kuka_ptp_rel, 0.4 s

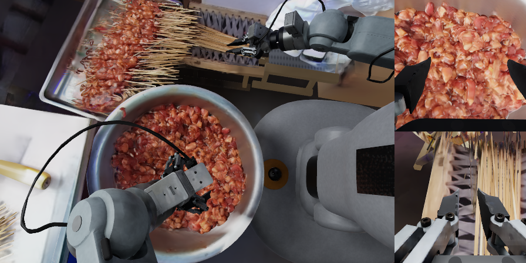R joints -112 81 58 123 15 -18 -16, 287 -395 301, 81 -7 -58, -4 -100 6, 19. L joints 121 64 -77 -97 -49 -14 63, 340 31 464, -39 -27 -88, -57 82 0, 81. Camera 350 40 1076, 2 -18 -98, -99 -10 0

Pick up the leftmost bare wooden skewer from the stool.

R: PTP_REL {A1 -3.92, A2 -2.64, A3 -1.18, A4 -0.05, A5 6.70, A6 0.49, A7 5.56}
R: GRIP(19.6)
L: GRIP(79.8)
